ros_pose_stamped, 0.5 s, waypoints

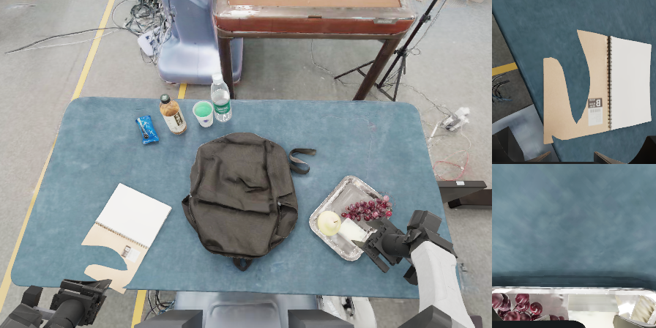R 324 -373 37, 17 14 -97, -71 71 -2, 74. L 166 377 89, 55 14 -83, 80 -38 47, 49. Camera 200 -17 885, 39 1 -92, -1 -100 -1
right_pose: {position: {x: 0.3241, y: -0.3732, z: 0.0365}, orientation: {x: -0.382, y: 0.917, z: 0.033, w: 0.108}}
right_gripper: {position: 0.0740}
left_pose: {position: {x: 0.1663, y: 0.3773, z: 0.0893}, orientation: {x: 0.782, y: 0.549, z: 0.276, w: 0.105}}
left_gripper: {position: 0.0494}

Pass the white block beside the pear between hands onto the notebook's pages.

right_pose: {position: {x: 0.3167, y: -0.3644, z: 0.0186}, orientation: {x: -0.384, y: 0.918, z: 0.050, w: 0.087}}
left_pose: {position: {x: 0.1659, y: 0.3721, z: 0.1026}, orientation: {x: 0.781, y: 0.554, z: 0.280, w: 0.069}}
left_gripper: {position: 0.0497}
